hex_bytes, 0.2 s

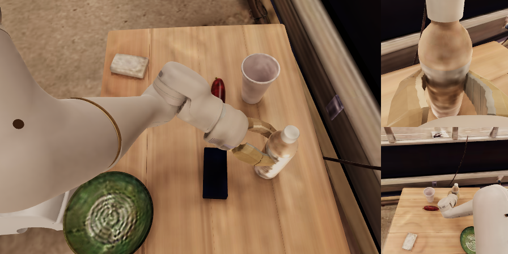R 185 575 236, 86 37 -34, -37 1 -93, 67. Camera 680, -1 89 46, 100 1 0

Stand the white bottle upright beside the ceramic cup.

7CE802821800800800DF4
